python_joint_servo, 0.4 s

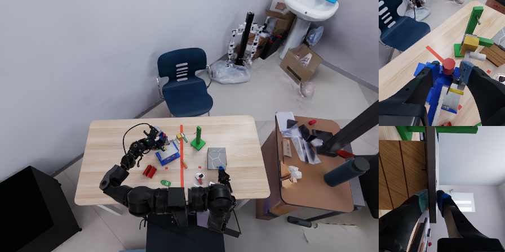R joints -17 3 30 61 -75 -43 48, 251 -230 115, 99 17 0, 0 1 100, 9. L joints -41 -51 46 94 -62 -15 33, 392 91 277, 60 -62 -50, -72 -69 -1, 28. Camera -178 -35 1368, 50 -1 -87, -3 -100 0
right.servo_j([-0.289, 0.052, 0.525, 1.067, -1.315, -0.749, 0.839])
right.gripper.move(0.009)
left.servo_j([-0.718, -0.899, 0.808, 1.649, -1.076, -0.262, 0.574])
left.gripper.move(0.028)

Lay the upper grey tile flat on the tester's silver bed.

right.servo_j([-0.352, 0.032, 0.527, 1.228, -1.320, -0.658, 0.818])
right.gripper.move(0.000)
